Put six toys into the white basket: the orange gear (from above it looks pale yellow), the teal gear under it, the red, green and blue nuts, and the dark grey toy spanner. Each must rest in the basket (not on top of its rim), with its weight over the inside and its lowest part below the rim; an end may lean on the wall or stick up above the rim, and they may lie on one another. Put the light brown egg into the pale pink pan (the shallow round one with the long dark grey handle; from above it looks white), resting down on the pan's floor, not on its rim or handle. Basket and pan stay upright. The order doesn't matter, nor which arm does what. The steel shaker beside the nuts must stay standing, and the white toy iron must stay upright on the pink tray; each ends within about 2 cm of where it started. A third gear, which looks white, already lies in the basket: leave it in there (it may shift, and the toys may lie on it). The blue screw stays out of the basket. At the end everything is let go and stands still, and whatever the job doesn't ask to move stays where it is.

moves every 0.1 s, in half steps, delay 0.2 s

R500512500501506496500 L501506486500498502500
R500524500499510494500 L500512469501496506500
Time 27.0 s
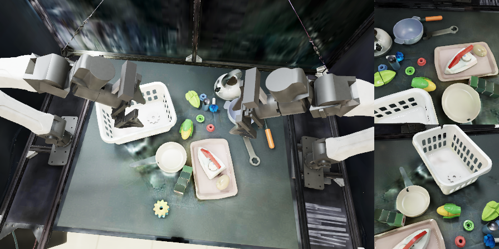C565 R535646320425564515518499598074 L471649326576565501501500400075

R498546508496522487500 L504524440500490512500
R497566514495532483500 L508536422496482518500
R500596520491544474500 L508564400494470527500
R504616523490554467500 L506584389493462533500
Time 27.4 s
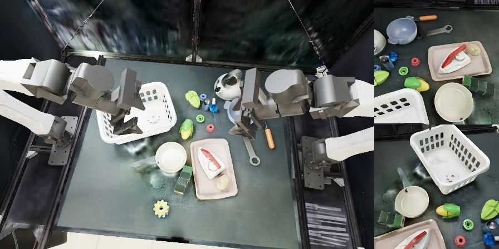C565 R535646320425564517521499598074 L471649321576565500499501400074

R506622532486562467485 L506592379493458535500
R507620536486566469485 L508592377491454535500
R507614538483568472487 L508590371487454532500
R503606537482568478500 L507590365483454531500
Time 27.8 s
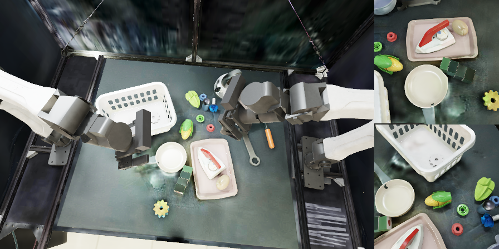C565 R532660323441575530545500589058 L472662298559580506509500400074

R501600535482566480500 L504588366483456531500
R499592535481562484505 L504586368482458529500
R497578526482554488500 L501578382482464527500
R498570520482548490500 L495570395483468525500
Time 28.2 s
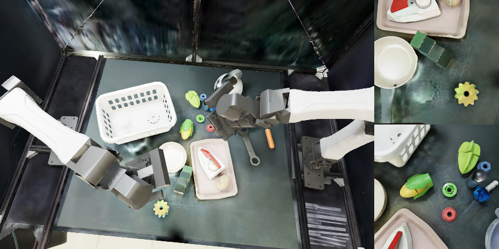C565 R532676327462585537569500572051 L473676276542590511527499404074

R504562511486538489500 L491562423487474522500
R511558506488530489500 L488560447492478521500
R512542502492520490500 L486546471496486518500
R511528504495512493500 L487534485498492512500
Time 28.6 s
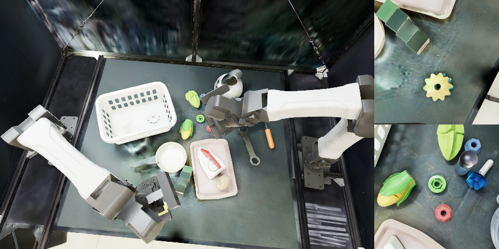C565 R532686329475590537583501556049 L474685261532594510541496409074

R511522504497508493500 L488522489500496510500
R511520504497506493500 L487520493500498508500
R511520504497506493500 L489520494500500508500
R511520504497504493500 L487524495502500509500
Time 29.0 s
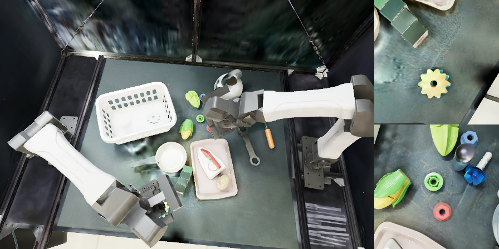C565 R532688329477590536586501551049 L473687259528595509545496411074

R512518502499504494500 L489522496503500507500
R510514500 L490518498
R508510500 L494508501
R508508500 L497504504
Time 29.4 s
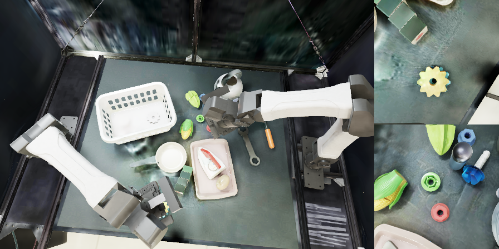C565 R532689330479591536587501550049 L472689258526596510546497411074

R506508499 L497502504
R506506499 L497502504
R506506499 L497502504
R506504501
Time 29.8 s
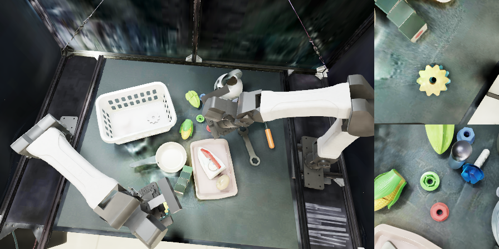C565 R532690329479591536587500549049 L472689258525596510546497411074

hold
hold
hold
hold
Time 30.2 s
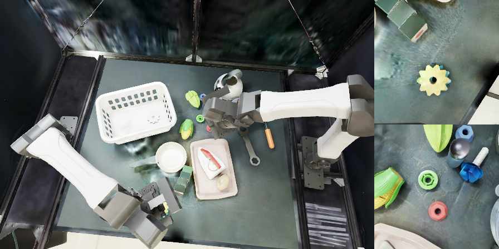C565 R533691329480591536587499549049 L472689258525596510546497411074

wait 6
L518508512498498500500
L534518523498496500500
L551536531
L561554541500496500500
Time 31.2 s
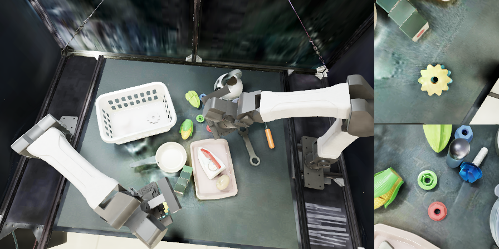C565 R533691330481591536587499549049 L472690258525596510546497411074

L554562537
L540558533503502505500
L523548519503506507500
L515542509501506506500
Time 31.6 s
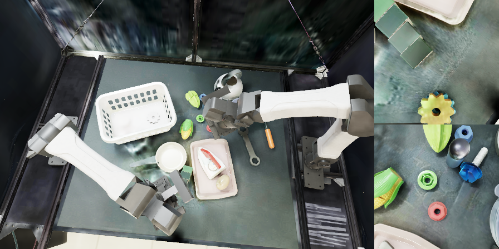C565 R533691330481591536587499549049 L481697264526596511550496414074

L505532497501508504500
L498526489501508504500
L500516492500506502500
L502510492
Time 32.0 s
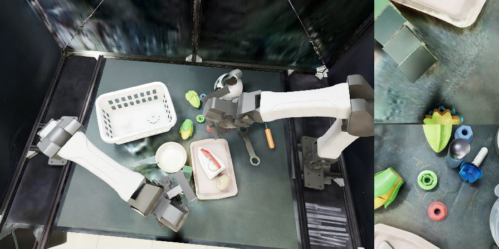C565 R533691330481591536587499549049 L482703266523597513550500413074

L504506493
L501506494
L501506494
L501506494
L501506496
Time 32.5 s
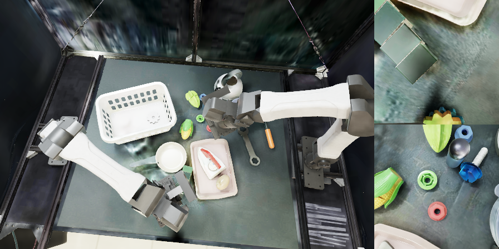C565 R533691330481591536587499549049 L482704266522597513550500413074

L499506496
L498504498
hold
hold
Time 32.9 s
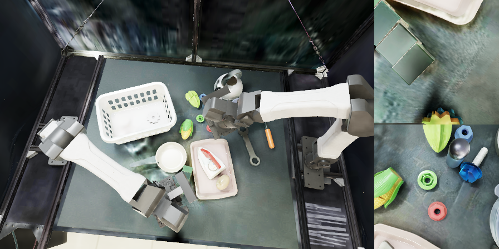C565 R533691330481591536587499549049 L482705265522597512548500412074

hold
hold
L502500500500500500460
L502498500500500500460
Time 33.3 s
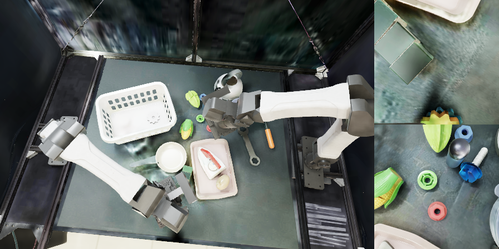C565 R533691330481591536587499549049 L482705265522597512548500412074

L502498500500500500460
L502498500500500500460
L502452498495500493460
L505408497491500484460
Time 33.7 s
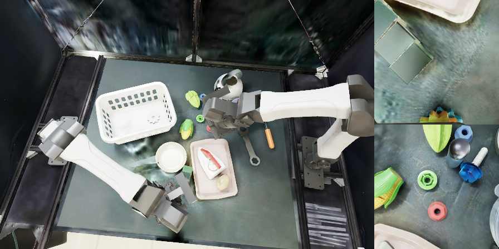C565 R533691330481591536587499549049 L482705265522597512547500412050

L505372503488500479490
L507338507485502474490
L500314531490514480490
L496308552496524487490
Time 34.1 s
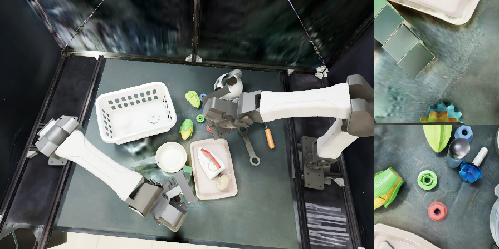C565 R533691330481591536587499549049 L482701265523597511547499412050

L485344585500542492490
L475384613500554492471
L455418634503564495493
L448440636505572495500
